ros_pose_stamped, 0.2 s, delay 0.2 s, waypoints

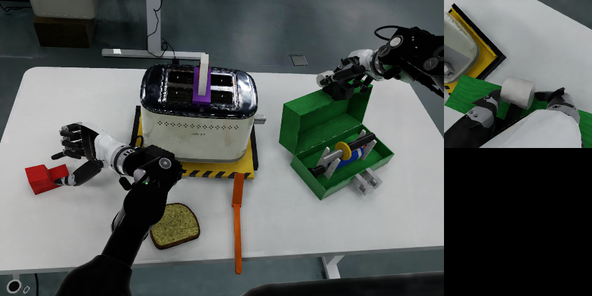R 610 -180 162, 25 56 -79, 66 -69 -28, 38, tips 24 126 186, 27 181 204, 3 129 154, -17 138 147, -37 148 142. L 460 410 52, -19 89 -40, 98 21 0, 52, tips -29 95 198, -32 179 206, -4 124 152, 14 136 145, 32 148 139. Camera -3 196 690, 62 -16 -77, -11 -99 12
right_pose: {position: {x: 0.6100, y: -0.1797, z: 0.1621}, orientation: {x: -0.893, y: -0.313, z: -0.224, w: 0.233}}
right_gripper: {position: 0.0375}
right_thumb: {thumb_x: 0.0237, thumb_y: 0.1260, thumb_z: 0.1857}
right_index: {index_x: 0.0265, index_y: 0.1807, index_z: 0.2038}
right_middle: {middle_x: 0.0028, middle_y: 0.1291, middle_z: 0.1536}
right_ring: {ring_x: -0.0171, ring_y: 0.1384, ring_z: 0.1472}
right_little: {little_x: -0.0367, little_y: 0.1483, little_z: 0.1421}
left_pose: {position: {x: 0.4598, y: 0.4099, z: 0.0524}, orientation: {x: -0.527, y: -0.652, z: -0.342, w: 0.425}}
left_gripper: {position: 0.0515}
left_thumb: {thumb_x: -0.0291, thumb_y: 0.0953, thumb_z: 0.1978}
left_index: {index_x: -0.0323, index_y: 0.1789, index_z: 0.2063}
left_middle: {middle_x: -0.0042, middle_y: 0.1236, middle_z: 0.1519}
left_ring: {ring_x: 0.0140, ring_y: 0.1361, ring_z: 0.1454}
left_little: {little_x: 0.0322, little_y: 0.1475, little_z: 0.1387}

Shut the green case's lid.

right_pose: {position: {x: 0.5969, y: -0.1875, z: 0.1728}, orientation: {x: -0.893, y: -0.317, z: -0.220, w: 0.231}}
right_gripper: {position: 0.0233}
right_thumb: {thumb_x: 0.0239, thumb_y: 0.1257, thumb_z: 0.1858}
left_pose: {position: {x: 0.4601, y: 0.4067, z: 0.0504}, orientation: {x: -0.529, y: -0.651, z: -0.340, w: 0.425}}
left_gripper: {position: 0.0574}
left_index: {index_x: -0.0323, index_y: 0.1789, index_z: 0.2064}
